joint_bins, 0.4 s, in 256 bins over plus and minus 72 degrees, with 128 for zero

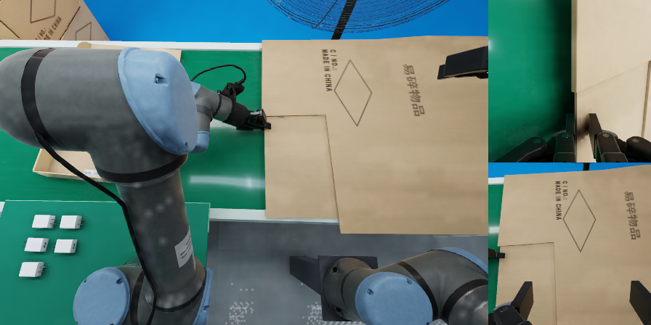R joints -73 -54 -112 -77 82 16, 370 -345 423, 48 -1 -88, -3 -100 -1, 87. L joints -90 -129 -121 -20 40 -2, 499 -60 -36, 0 -77 -64, 1 -64 77, 15. Camera 109 4 760, 31 1 -95, 2 -100 -1

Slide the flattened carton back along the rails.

128 128 128 128 128 128 255 135 131 126 119 128 138 1
